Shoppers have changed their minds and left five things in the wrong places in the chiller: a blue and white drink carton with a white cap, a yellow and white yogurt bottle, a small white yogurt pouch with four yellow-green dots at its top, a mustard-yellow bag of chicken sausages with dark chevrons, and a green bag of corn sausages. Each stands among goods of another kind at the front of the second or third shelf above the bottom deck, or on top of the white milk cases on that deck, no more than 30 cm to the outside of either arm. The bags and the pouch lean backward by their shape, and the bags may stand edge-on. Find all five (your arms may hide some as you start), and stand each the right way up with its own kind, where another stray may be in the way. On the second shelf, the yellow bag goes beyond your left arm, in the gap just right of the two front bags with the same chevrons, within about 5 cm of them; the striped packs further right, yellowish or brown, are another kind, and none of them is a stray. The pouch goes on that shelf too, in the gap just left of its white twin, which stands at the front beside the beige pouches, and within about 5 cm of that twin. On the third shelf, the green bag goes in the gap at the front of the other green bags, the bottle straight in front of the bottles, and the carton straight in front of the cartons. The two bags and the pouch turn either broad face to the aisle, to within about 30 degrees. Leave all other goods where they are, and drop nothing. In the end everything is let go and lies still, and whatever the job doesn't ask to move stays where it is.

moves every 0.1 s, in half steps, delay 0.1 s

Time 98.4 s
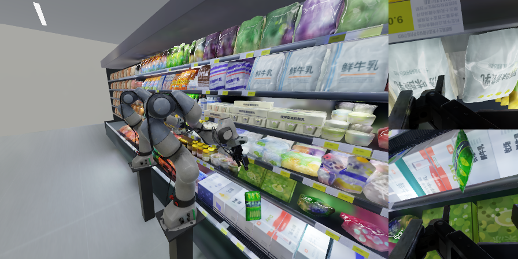C516 R579630449537592487475524594074e459519415 L496603612570545556444486582088e361519550

R541612492489520510500 L483442414561508527500
R541606497492518511500 L479434403575514536500
R539602498495518512500 L476430397584516540500
R533582503498514510500 L471428384595524552500
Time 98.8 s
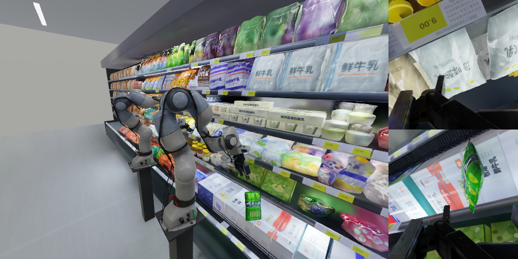C516 R582643446532592477482529594074e474515424 L497598599567541562453458578088e356525537

R528566506499510507500 L469428367605532563500
R521542510502506504500 L467436357607540571500
R515522508 L466446351606544578500
R510508506 L464460361604546579500
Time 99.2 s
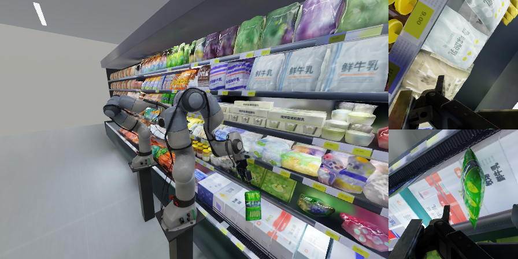C516 R585652446526593475487529595074e489515426 L494589580567527569485414548088e342533535

R506502503 L464468370603546577500
R504502503 L464474379604548575500
L463476384606548574500
L460478388608546570500
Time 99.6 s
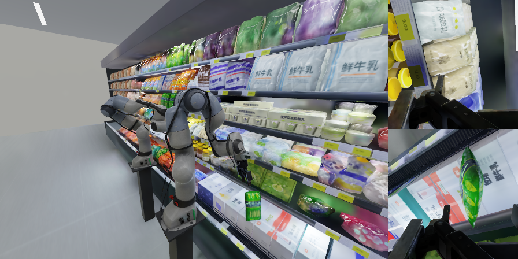C516 R586653446526593475487529595074e491515425 L490585559576518563528404494088e334534547

L457480391611546566500
L456482397614544563500
L456482401618544558500
L458480409619542551500
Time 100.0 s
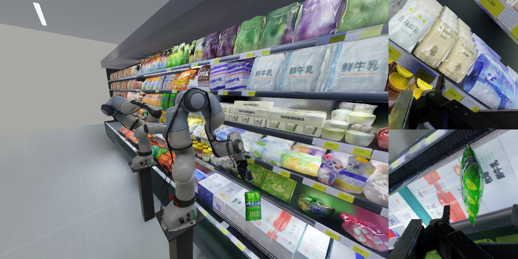C516 R587652447527593475487529595074e491515426 L484582540585513551549446432088e330534559

R497504499 L459478416618540545500
L464478431606532535500
L468476442595528527500
L474478459575520518500
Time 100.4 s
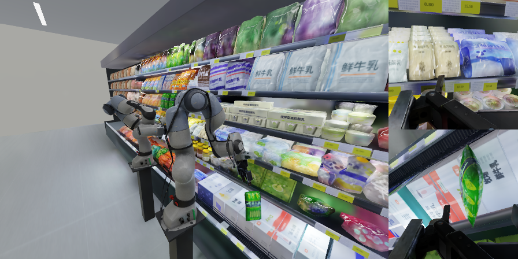C516 R586653447527593475487529595074e491515426 L480580529591508540541495409088e329534566

L478482471558514513500
L484484486538508508500
L487486493522504504500
L492488497513504500500
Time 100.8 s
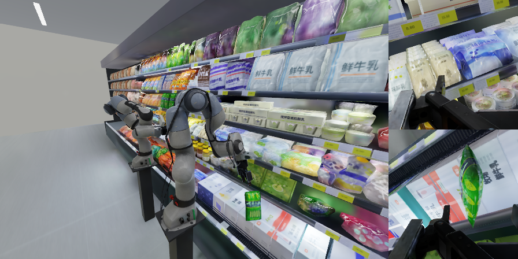C516 R586653447526593475487529595074e492515426 L478579524593504535534522408088e329534569

L493488499509502500500
L492488502509502500500
L492490502509502500500
L492490502506502499500
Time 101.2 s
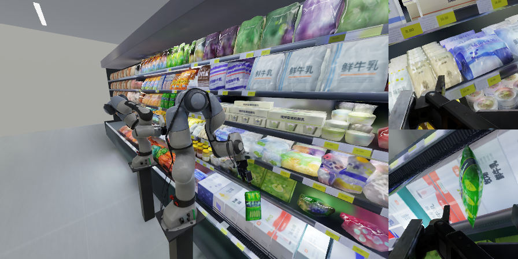C516 R586653447526593475487529595074e492515426 L478579524594504535533525409088e329535569

L494490501
L495494503
L498496501
hold
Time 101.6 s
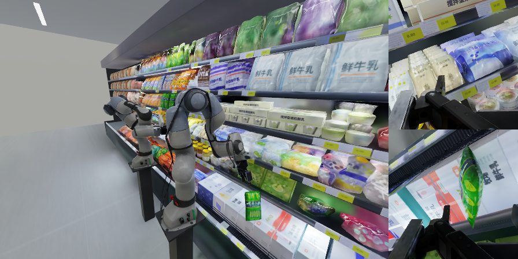C516 R586653447526593475487529595074e492515426 L477578524594502534533526409088e327536570

hold
L503504501
L503504501
L502504499
L502504499
L502502499
L502502499
L502504499
L501504497
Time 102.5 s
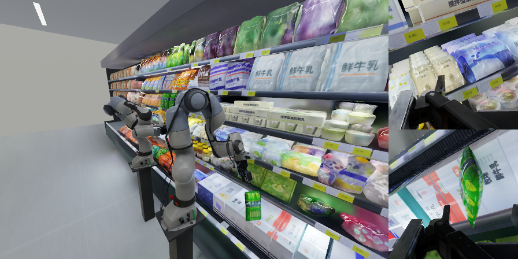C516 R586653446526593475487529595074e492515425 L477577525594502535533526409088e327536570

L501504497
L501504497
R507516496 L501504497
R515534494 L501504497
R522556491 L501504497
R524576494503500505500 L501504497
